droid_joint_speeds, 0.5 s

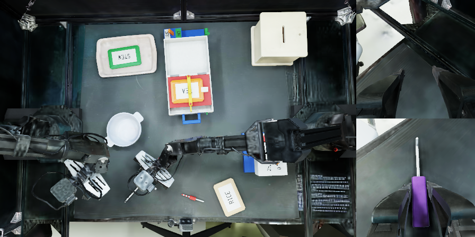R joints 5 48 -13 -99 -35 74, -180 158 17, -62 56 -55, 68 74 0, 20. L joints -13 -1 50 -46 80 145, -183 343 108, -60 55 -58, 69 73 -2, 40. Camera -9 5 871, 7 2 -100, -1 -100 -2

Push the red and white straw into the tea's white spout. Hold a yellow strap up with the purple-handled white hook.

[0.00, -0.02, 0.00, -0.01, 0.00, 0.01, 0.39, 0.00, 0.00, 0.00, 0.00, 0.00, 0.00, 0.36]
